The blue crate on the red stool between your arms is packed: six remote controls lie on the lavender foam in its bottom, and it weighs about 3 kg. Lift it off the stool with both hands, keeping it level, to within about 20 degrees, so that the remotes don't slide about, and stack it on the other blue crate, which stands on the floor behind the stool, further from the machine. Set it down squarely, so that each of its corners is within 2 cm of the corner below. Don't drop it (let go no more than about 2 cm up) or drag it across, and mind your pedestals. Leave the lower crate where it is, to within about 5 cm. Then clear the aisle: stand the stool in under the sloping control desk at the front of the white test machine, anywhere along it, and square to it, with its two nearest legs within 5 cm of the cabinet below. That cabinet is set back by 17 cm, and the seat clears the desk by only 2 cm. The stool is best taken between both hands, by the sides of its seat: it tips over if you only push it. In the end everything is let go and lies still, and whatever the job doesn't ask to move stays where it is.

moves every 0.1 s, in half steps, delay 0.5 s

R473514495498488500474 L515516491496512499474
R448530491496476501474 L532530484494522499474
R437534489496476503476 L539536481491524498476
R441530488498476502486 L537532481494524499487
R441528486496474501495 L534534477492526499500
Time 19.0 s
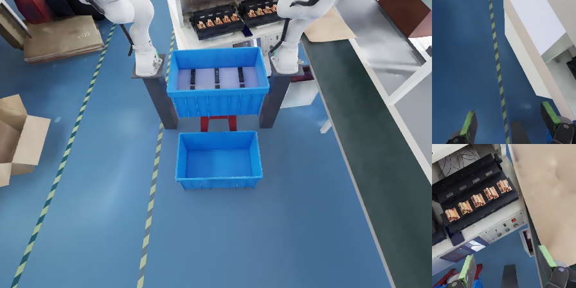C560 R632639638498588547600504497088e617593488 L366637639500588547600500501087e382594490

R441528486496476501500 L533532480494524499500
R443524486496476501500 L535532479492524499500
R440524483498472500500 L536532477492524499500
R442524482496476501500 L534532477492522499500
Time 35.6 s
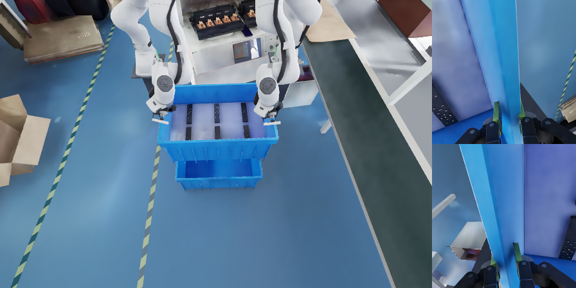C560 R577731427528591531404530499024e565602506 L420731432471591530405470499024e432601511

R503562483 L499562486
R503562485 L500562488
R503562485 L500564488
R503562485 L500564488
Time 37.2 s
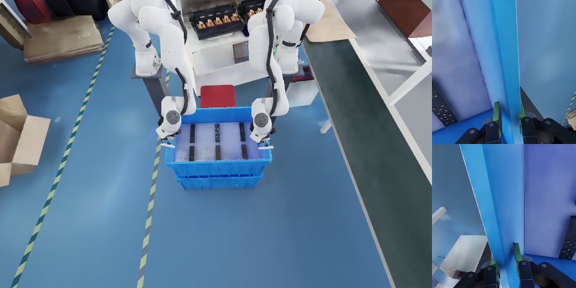C560 R576775421528591532404529499024e563635489 L420775426471591531405470499024e435634494

R501504486 L498506488
R502504487 L498504490
R501506486 L498506488
R501508486 L498508488
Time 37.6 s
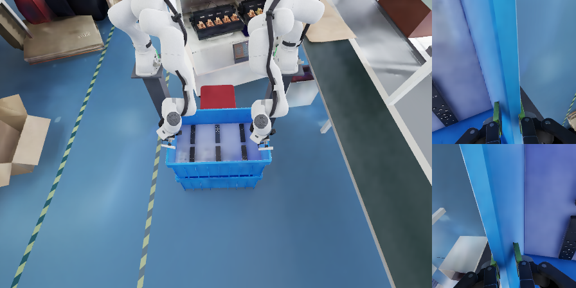C560 R577778421528591532405530499024e563637489 L420777426472591531404471499023e435636493

R503508483 L497508486
R503506481 L499506484
R502504479494502501490 L499504482
R502504479494502501490 L499504482
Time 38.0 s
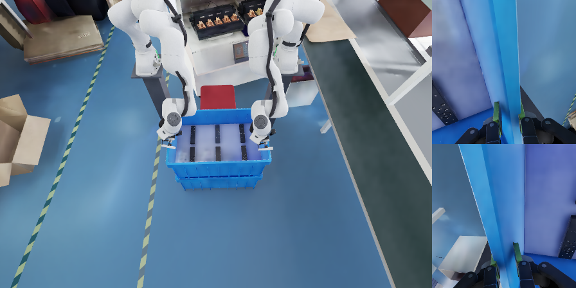C560 R577778421528590532405530499024e563638488 L420778426472591531404470499024e435637493

R502504479494502501490 L499504484
R502504479494502499490 L499504484
R502504479494502499490 L499504482
R502504479494502499490 L499504482
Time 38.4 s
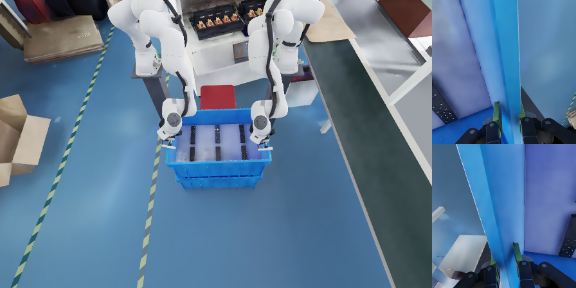C560 R577778421528590533405530499024e563638488 L420778426472590532405470499024e435637493

R502504479492502499490 L499504482
R502504479492502499490 L499504484
R503504481492502499490 L499504484
R503504481492502499490 L499504484
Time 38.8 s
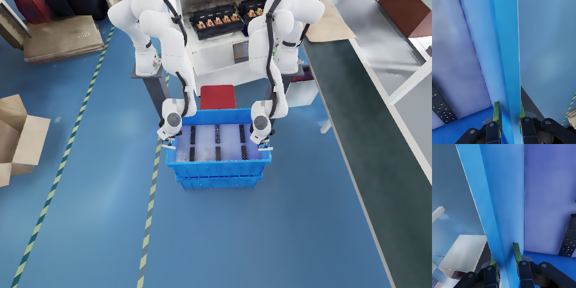C560 R577778421528590533405530499024e563638488 L420778426472590532405470499023e435637493

R502504479494502499490 L499504484494498499490
R502504479494502499490 L499504482494498499490
R502504479494502499490 L499504482494498499490
R502504479492502499490 L499504482494496499490
R502504479492502499490 L499504482494496499490
R502502479492502499525 L499502482494496499525
R502502479492502499525 L499502482494496499525
R495480472492502499525 L506482475494496499525
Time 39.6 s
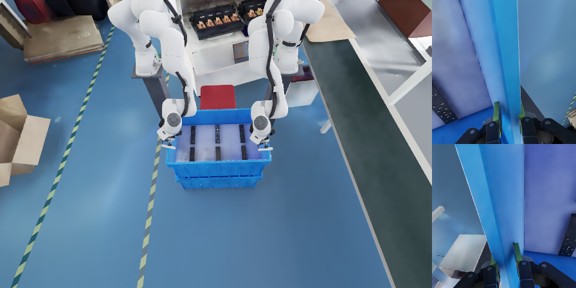C560 R577778422528590534405530499024e563638488 L420779426472590532404470499023e435637493

R496462476496500499517 L505464481498498500517
R489442484498492498508 L510446488500508502508
R484438493500484498500 L515440493500518502500
R486460523502478498500 L516460519498524502500
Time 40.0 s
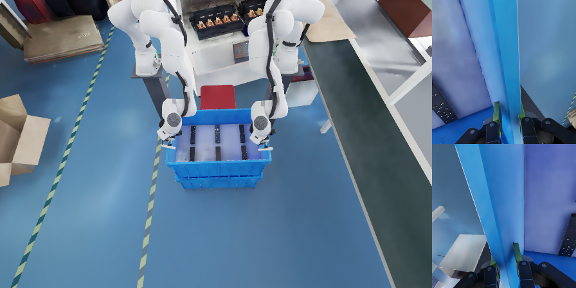C560 R576778420528591532404529499031e563637488 L421778425472591530404471499031e435636493

R486482547500474498500 L516478544498528502500
R487500563498474498500 L514496565498528502500
R487502563497474496500 L512500563498528502500
R489500561500474498460 L509502559498528500465
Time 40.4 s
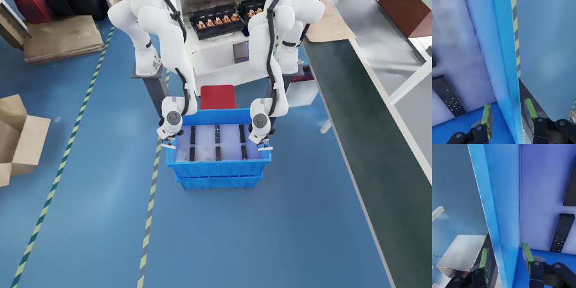C560 R572768418526591533405530493049e563633490 L424768423474591533405471506049e435632494

R490502559500472498460 L507504560498530500465
R489502561498472498460 L511504561498530500468
R489502561498474498464 L511502561498528500478
R489502561498474498473 L511502559496528501487
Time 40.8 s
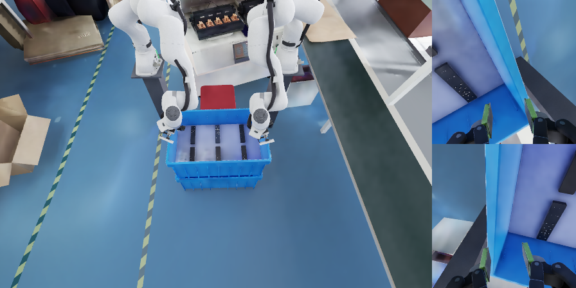C560 R567765430520590539408532475049e561626493 L429765434481590539409470527049e437625498

R491502561498472498483 L509502559496530501500
R491502561498472498492 L509502561496530503500
R489502561498474498500 L509502559498530502500
R488502559497474496500 L509502559498528502500
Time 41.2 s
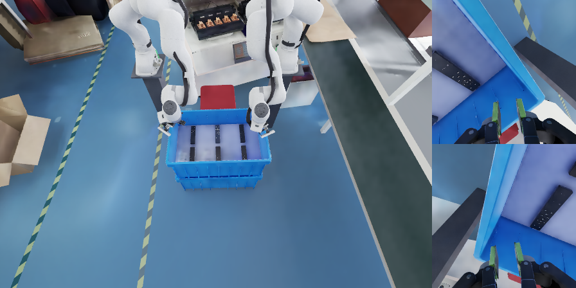C560 R563765444513589544416533458018e559620498 L433765447491590543417469547016e438619502

R490502559499472496500 L507504560496530501500
R491502561500472498500 L507504560496530501500
R490502559498472498500 L507502562496530501500
R491502561497472496500 L509504559496530503500
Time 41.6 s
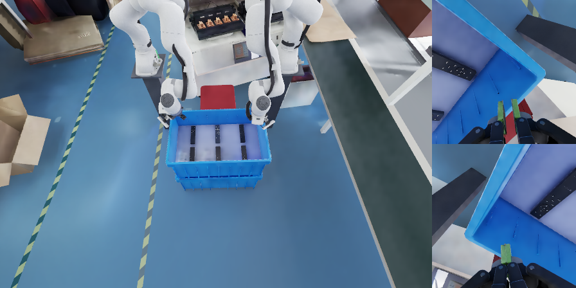C560 R560764457504588547426535442000e558614503 L437764460500590544431468564013e438613507

R491502563497474496500 L507506558496530503500
R491508561497474496500 L505512560496528503500
R494512558497472496500 L503516558496530503500
R496516558497472496500 L502522557496530503500
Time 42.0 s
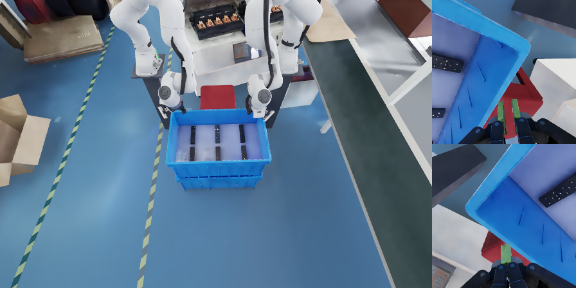C560 R556764471495587549440537429000e558609507 L441764473510589544447467578013e438608512

R496520558497472496500 L500526557496530503500
R500526557497472496500 L498530555497530505500
R502532557497474496500 L496534554497530505500
R505538552497474496500 L495540550496516503500
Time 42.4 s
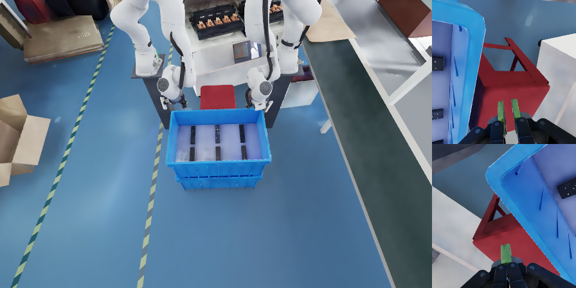C560 R551765485487586549456539419000e558605512 L444765486520589541467467588013e438604515

R505544550499472496500 L493546548496504503500
R508550545497482496500 L490550545
R512552543497492496500 L491550542
R513554540 L489552543
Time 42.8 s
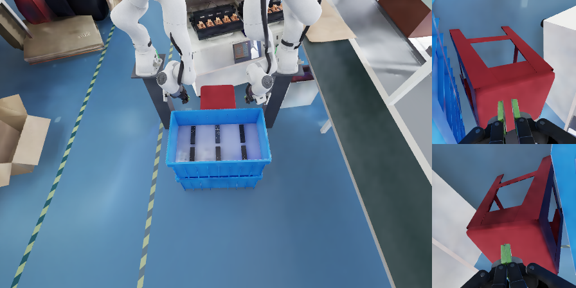C560 R549769498478586546474540412000e557605514 L448770498528589536488466593013e440605518

R514556542 L488552543
R515552538 L488550537497500505500
R514542530 L487542531497498505500
R514534520 L486534523495498505500
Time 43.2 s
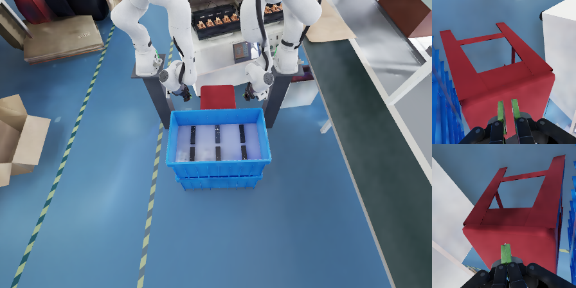C560 R548777509473586544486541410000e553610514 L449778509530589536490466593013e444611519

R516520509 L483520509495498505500
R516520507 L483518507
R514518508 L483518507
R516522511 L482522511
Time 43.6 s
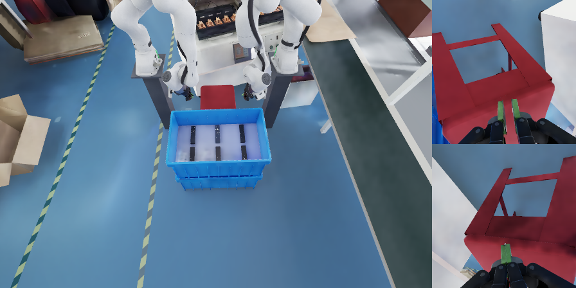C560 R548786518472586544487542410000e549618514 L450787518530588536491465593013e448618521

R518520509 L481520510
R515514505 L483516505
R515514503 L483514505
R517516505 L481516508
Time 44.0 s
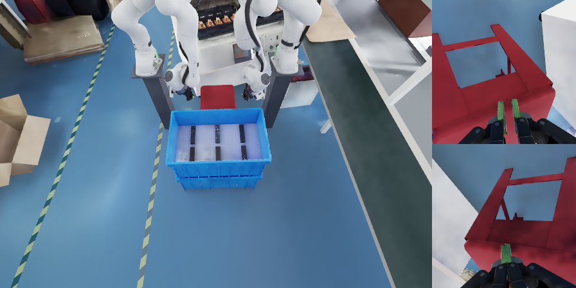C560 R547790521472586544487541410000e547621515 L451790521530589535491466594013e450621522

R517516505 L483516507
R514510501 L480512502
R516506497 L481508497
R517504495 L480504493
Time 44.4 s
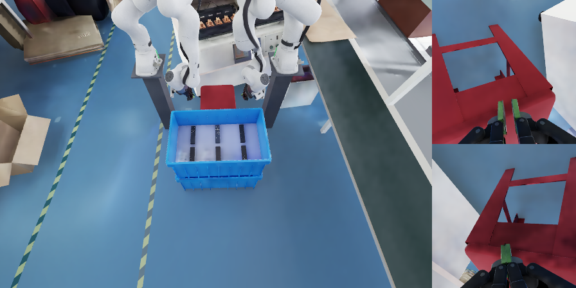C560 R547792523472586543487541410000e546624515 L451792523530589535491466594013e451623523

R517504495 L480504493
R517504495 L481504495
R517504495 L487504498
R510504498 L492502499
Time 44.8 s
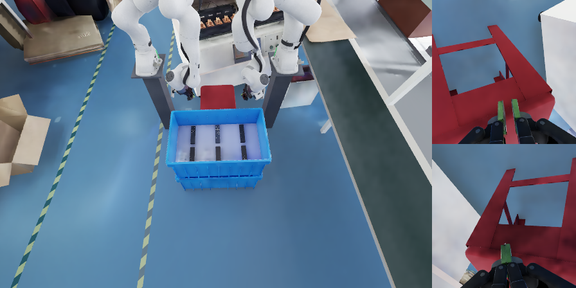C560 R547793524472586543487541410000e546625515 L451794525530589535491466594013e452625523

R506502499 L496502499
R504502499
hold
hold
